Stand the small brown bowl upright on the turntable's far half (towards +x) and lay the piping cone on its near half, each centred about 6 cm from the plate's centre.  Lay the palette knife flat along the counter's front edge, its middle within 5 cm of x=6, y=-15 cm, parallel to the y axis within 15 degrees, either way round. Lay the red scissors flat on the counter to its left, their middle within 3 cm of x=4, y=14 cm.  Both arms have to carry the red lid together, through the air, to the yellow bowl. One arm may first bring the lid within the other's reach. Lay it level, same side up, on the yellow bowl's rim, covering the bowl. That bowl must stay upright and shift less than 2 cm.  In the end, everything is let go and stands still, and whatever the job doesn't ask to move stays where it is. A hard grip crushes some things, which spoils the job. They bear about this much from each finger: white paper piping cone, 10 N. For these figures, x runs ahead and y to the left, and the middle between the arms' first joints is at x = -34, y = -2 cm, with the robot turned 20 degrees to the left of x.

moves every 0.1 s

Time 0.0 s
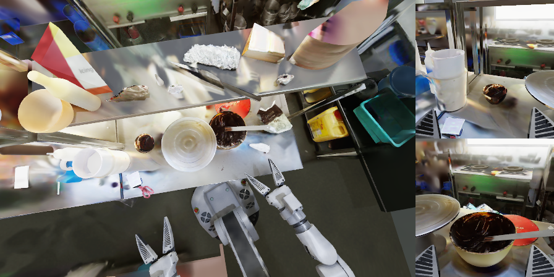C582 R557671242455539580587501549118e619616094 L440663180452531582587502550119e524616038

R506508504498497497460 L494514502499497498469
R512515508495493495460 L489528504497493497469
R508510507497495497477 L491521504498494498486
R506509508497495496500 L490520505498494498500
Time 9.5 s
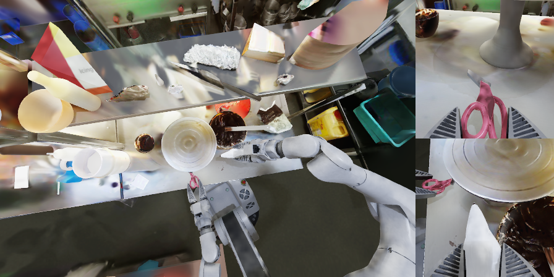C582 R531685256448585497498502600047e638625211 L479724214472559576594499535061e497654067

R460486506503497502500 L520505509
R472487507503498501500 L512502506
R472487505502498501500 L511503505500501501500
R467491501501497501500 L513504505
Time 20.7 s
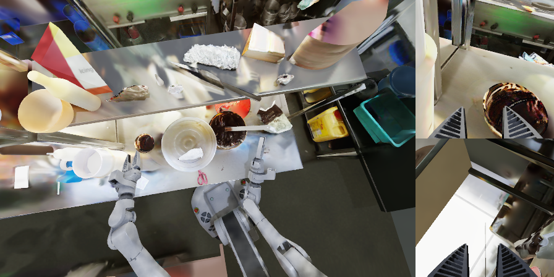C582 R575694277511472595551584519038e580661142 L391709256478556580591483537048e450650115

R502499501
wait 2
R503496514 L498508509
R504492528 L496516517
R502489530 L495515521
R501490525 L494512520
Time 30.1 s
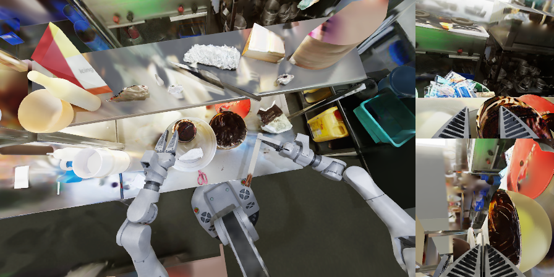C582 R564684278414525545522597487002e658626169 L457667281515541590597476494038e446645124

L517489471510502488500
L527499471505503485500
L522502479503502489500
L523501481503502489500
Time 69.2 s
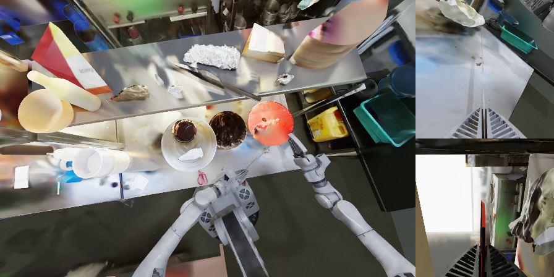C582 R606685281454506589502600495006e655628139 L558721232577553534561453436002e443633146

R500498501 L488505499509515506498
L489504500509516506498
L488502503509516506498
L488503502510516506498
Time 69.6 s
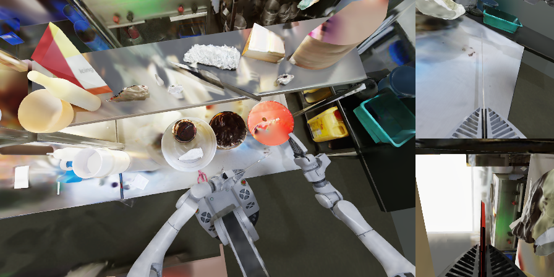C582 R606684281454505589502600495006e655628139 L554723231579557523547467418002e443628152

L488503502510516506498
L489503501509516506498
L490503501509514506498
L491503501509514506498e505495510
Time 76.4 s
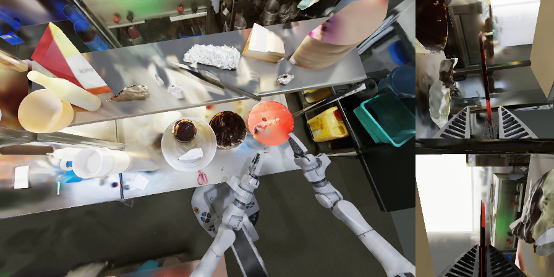C582 R606684281454505589502600495006e655628139 L569687256544501590509400497035e477663115

L501498505499497496500e512503497
L501499505499497495500
L503498504499498495500
L503498505498497495500
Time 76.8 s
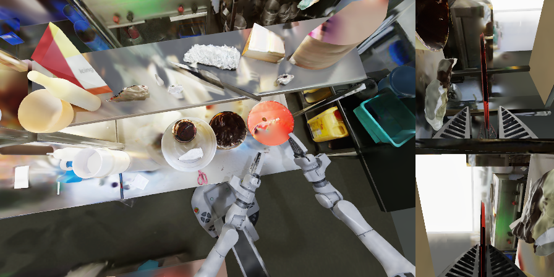C582 R606684281454505589502600495006e655628139 L570686257541500591503400498035e481664115

L501498505499497496500
L500499503
L499500502
L498500501
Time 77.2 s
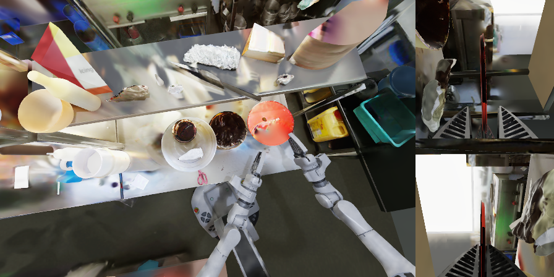C582 R606684281454505589502600495006e655628139 L570685258539499592501400499035e484664115

L498500501
L498500501
L498500501
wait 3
R500500500501500500504 L504500510
L508500519
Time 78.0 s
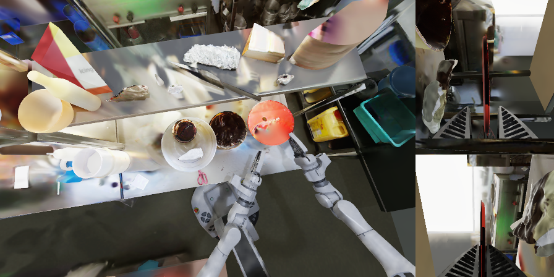C582 R606684282454505589502600496006e655628139 L571686260538500592500400500035e485664116

L509497521
L509497518
L508497513
L507497510
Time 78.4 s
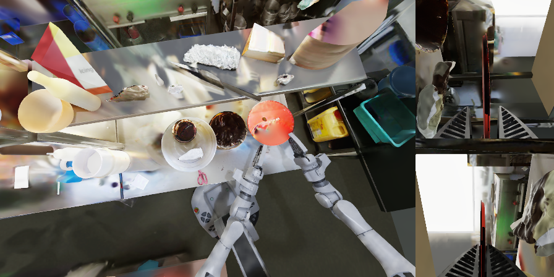C582 R606684281454505589502600496006e655628139 L573686267538500593500400499035e488663123

L506498508
L506498506
L504498503500501500494
L503498501500501500494
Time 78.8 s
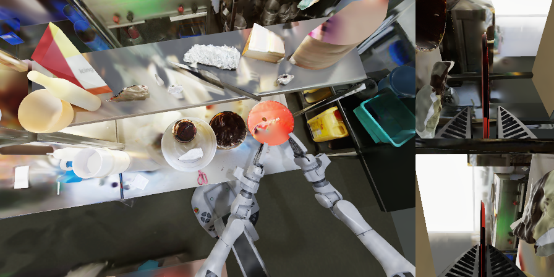C582 R606684281454505589502600496006e655628139 L574686269538499592500400499031e489663125

L503499500500501500488
L502499500500501500488
L502499500500501500488
L501500500500500500490
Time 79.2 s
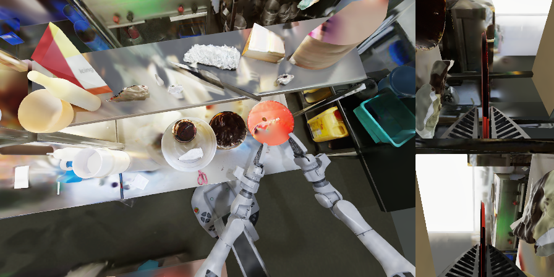C582 R606684281454505589502600496006e655628139 L574686269539499592500400500011e489663125

L501500500500500500492
L501500500500500500495
L501500500500500500495
L500500500500500500495
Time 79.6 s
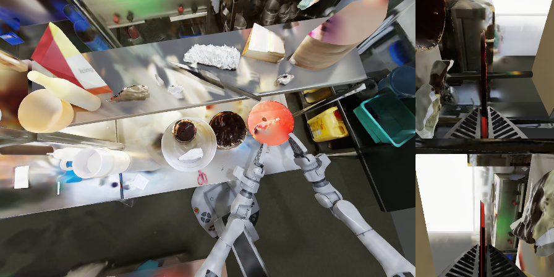C582 R606684281454505589502600496006e655629139 L574686269539499592500400499006e489663125

L500500500500500500495
R489507501500496500500 L491507496500497501504
R477513502500493500500 L481513493500493501500
R469517503500490500500 L474518491500490500500
R467517504500489500500 L473518491501490500500
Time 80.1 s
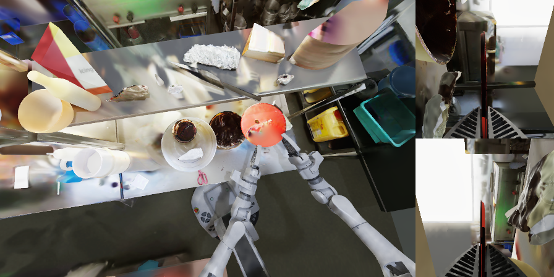C582 R597690282446505584502600496006e654632145 L567691266530500595500400500006e491664121

R466516505500489500500 L473518492501490500500
R466515506500490500500 L473517493500489500500e517502484
R465514506500490500500 L472516493500489500500e517502485
R464512506501490500500 L472515493500490499500
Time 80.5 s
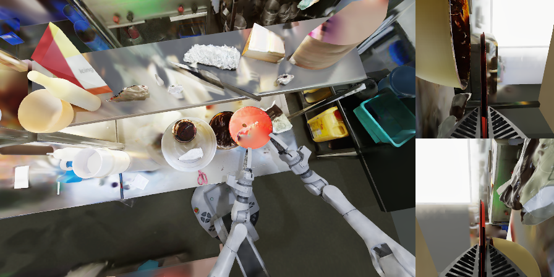C582 R584697283435505576503600496006e651638155 L556698264516499599501400499006e496665116

R465508507501490501500e485518523 L473510495500491500500
R465504507501491501500 L473507496500492500500
R465502506500492501500 L473505496501492500500
R469501505500493500500 L475504496500493500500
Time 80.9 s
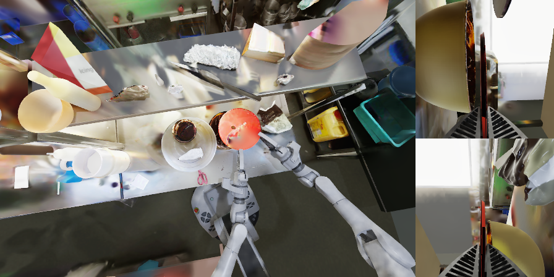C582 R570700285426504568503600497006e646643163 L545700263504499600501400499006e498665114

R478500505500495500500 L483503497500495500500
R482500504500496500500 L486502498500496500500
R484501503500497500500 L487503498500497500500
R485500503500497500500 L488503498500497500500
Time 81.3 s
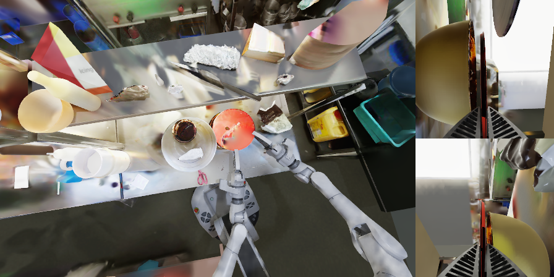C582 R563700286423504564503600497006e644645167 L539701262499499600502400499006e499665113

R488500502500497500500 L491503498e505500494
R491502502 L493505498500498499500e505500495
R493504501 L496506498
R495504501 L496505499
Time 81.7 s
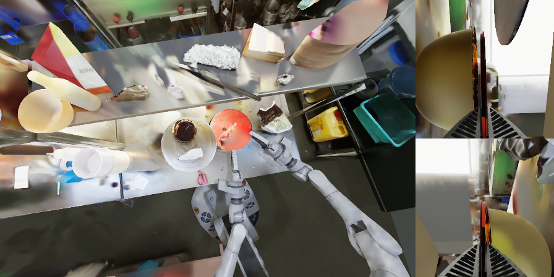C582 R560701286422504562503600497006e642647169 L536702262497499600501400499006e500665112

R497502501 L497503499
R498502501 L499504499
R498504500 L498505499
R498505500 L498506500
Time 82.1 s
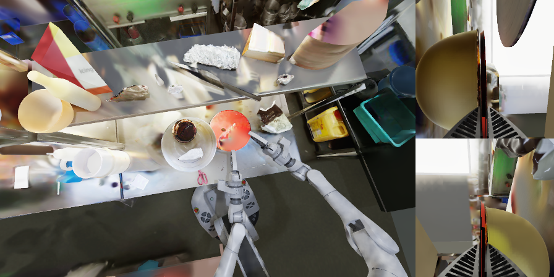C582 R559703286421504562503600497006e641648170 L536704261496499600501400499006e500665112

R499504500 L498505500
L499503500
hold
hold
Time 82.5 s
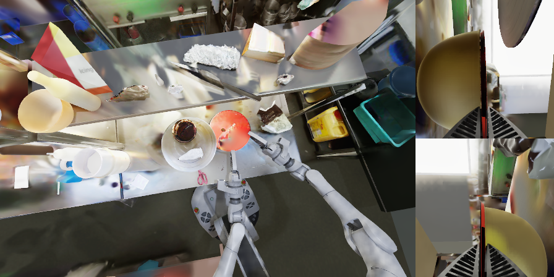C582 R559704286422504562503600497006e640648170 L536705261497499600501400499006e500665112

hold
R500499501500499500521
R500500501500499500521
R500500500500499500515
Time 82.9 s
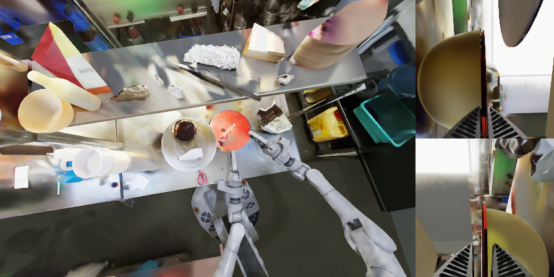C582 R559703287421504562503600497025e640648170 L536705261497499600501400499006e500665112

R499501498
hold
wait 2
R508500494 L497499500
R515500489 L494499499
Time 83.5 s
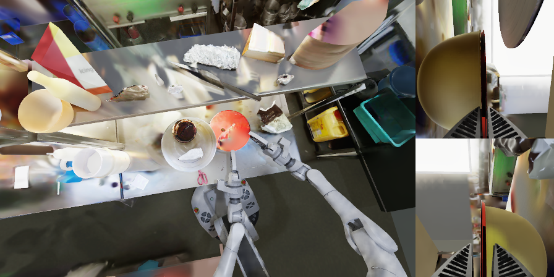C582 R560703285421504561503600497026e641647170 L535705261497499600501400499006e499665112

R524500483 L493500499
R528499479 L493501498
R529501477 L496501498
R529501478 L498502499
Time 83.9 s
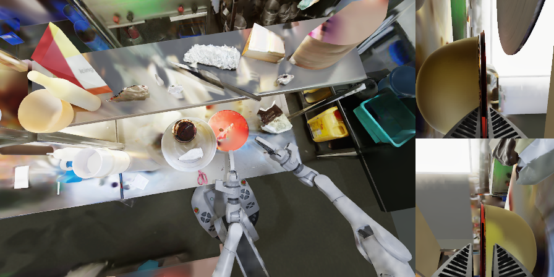C582 R570703277421503561503600498026e646643166 L533704261497498600501400498006e498665111

R518501487 L500502499499500500522
R507502495 L500502499499500500522
R502499500 L501501499500500501515
R502499501 L501502498
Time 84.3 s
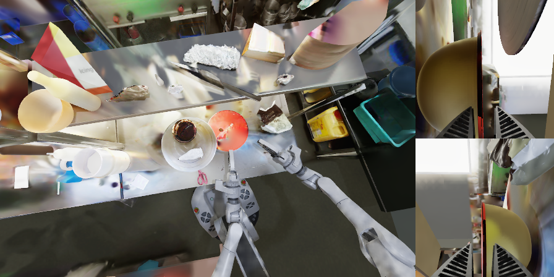C582 R573703275421504561503600497026e648642164 L533705261497499600501400499026e498665111

R502499501
hold
hold
L501500490
L501500481
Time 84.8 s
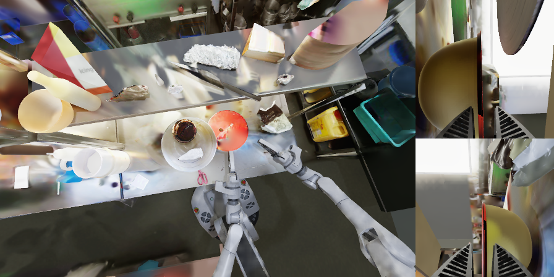C582 R573703275421504561503600497026e648642164 L533705259496498600501400499027e498665109

L501501474
L501501474
L501501477
L501501485
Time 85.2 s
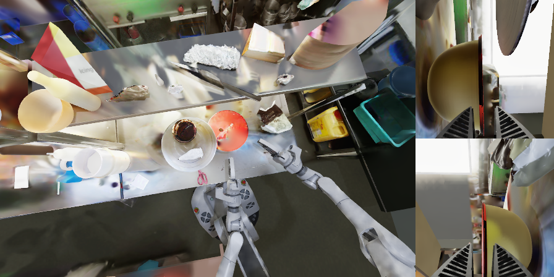C582 R573703275421504561503600497026e648642164 L533705250496499600501400499027e497665101

L501500488
L501499489
L501500489e503499487
L500500491e504499489
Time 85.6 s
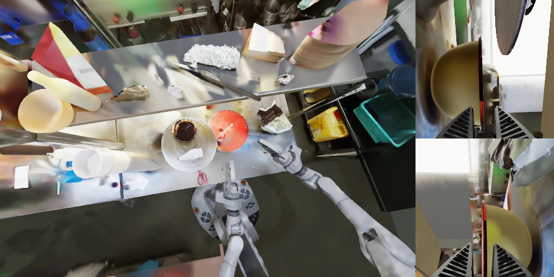C582 R574703275421504561503600497026e648642164 L533705246497499600502400499027e497665097

L500500493
L501499494
L500500494
L499500494
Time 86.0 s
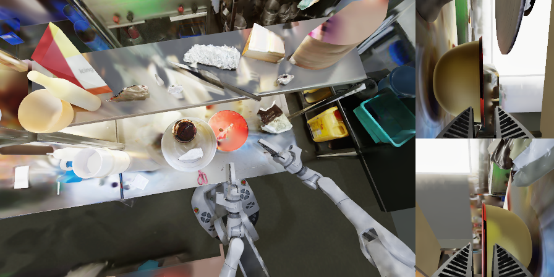C582 R574703275421504561503600497026e648642164 L534705243497499600501400499027e498664095

L499499495
L499499497
L498499499
hold
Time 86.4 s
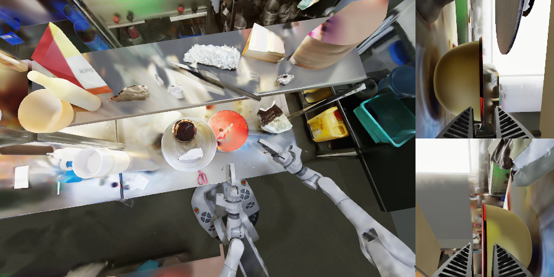C582 R574703275421504561503600497026e648642164 L534705242497499600501400499027e498664093

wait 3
L505507489495500500494
L513514478490501500494
L519519471488502499488
L518520470488502499489
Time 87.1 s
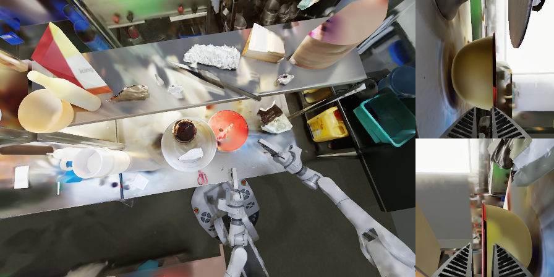C582 R574703275421504561503600497026e648642164 L538710234498512599501401512013e498662087

L517518472489502499491
L517521475489502499494
L517526478488502500495
L514528488489502500500
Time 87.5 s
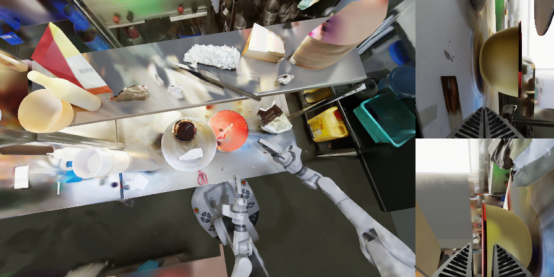C582 R574703275421504561503600497026e648642164 L544720225501528596502404528000e499661081

L511528497490502499500e508500501
L508522505493502499500e508501506
L506517508495501499500
L503510511497501500500
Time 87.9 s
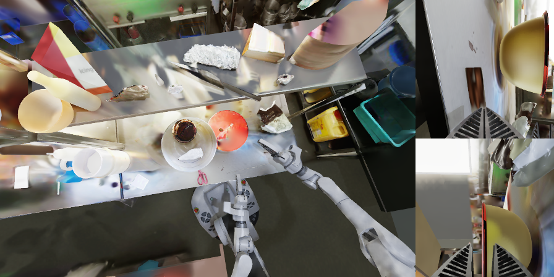C582 R574703275421504561503600497026e648642164 L547728226503536593501407536000e501661083

L499504514
L498501515
L499501515
L500501510
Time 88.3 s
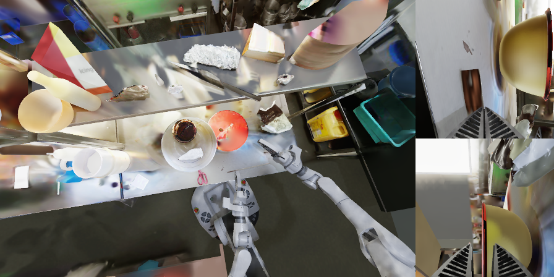C582 R574703275421504561503600497026e648642164 L546728231503537593502407537000e501662086

L500501505
L501493496
L501484491
L502475487500500500528
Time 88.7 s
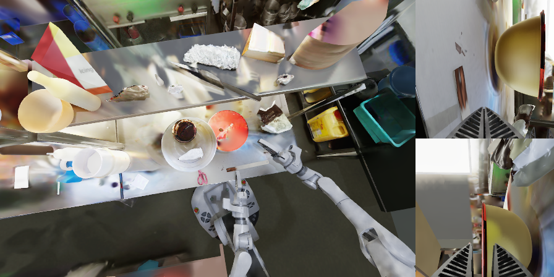C582 R574703275421504561503600497026e648642164 L546724230503537593502407537005e501662084

L502472487500500500528
L502474489500500500518
L502477490e504493482
L502487493e504495488
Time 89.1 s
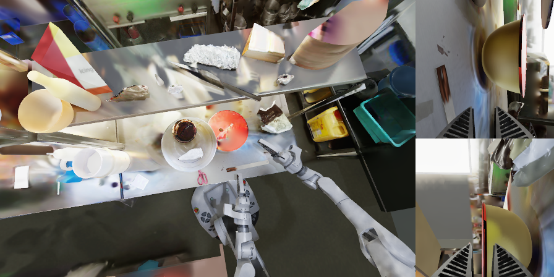C582 R574703275421504561503600497026e648642164 L546714226502536593502407536026e501660078

L502497496
hold
hold
hold
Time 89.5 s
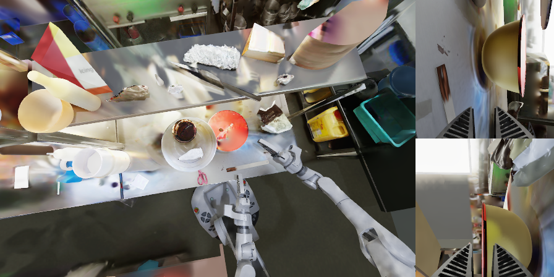C582 R574703275421504561503600497026e648642164 L546714226502537593502407537026e501659077

hold
hold
hold
hold
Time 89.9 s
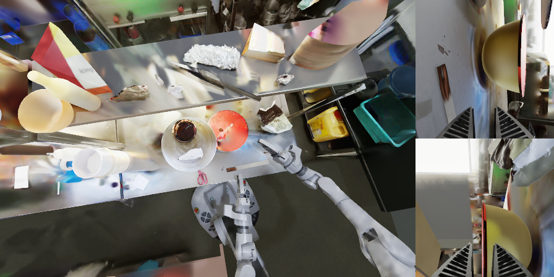C582 R574703275421504561503600497026e648642164 L546714226503537593502407537026e501659077

hold
hold
hold
hold
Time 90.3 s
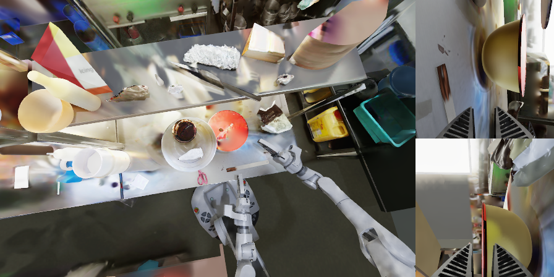C582 R574703275421504561503600497026e648642164 L546714226503537593502407537026e501659077

done
